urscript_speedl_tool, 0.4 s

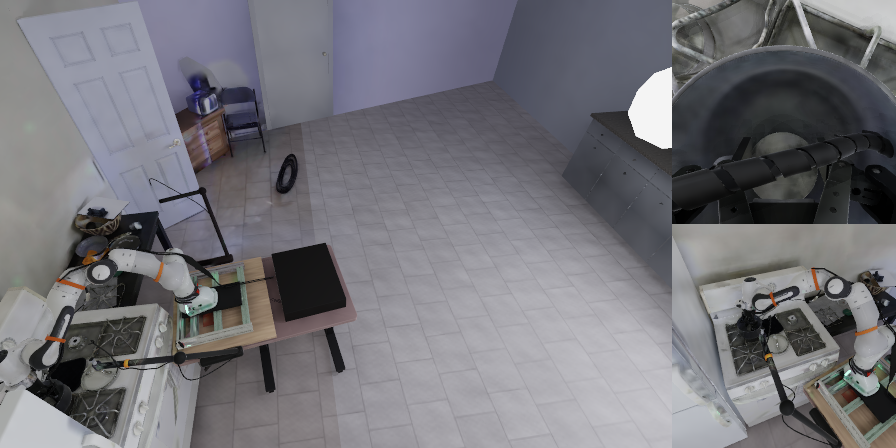R -1294 1691 567, 12 98 -16, -86 2 -50, 61. Camera 1767, 0 70 71, 100 0 0

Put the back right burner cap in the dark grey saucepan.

speedl(in_tool([-0.018, 0.002, 0.030, 0.00, 0.00, 0.00]), a=5)
rq_move(126)
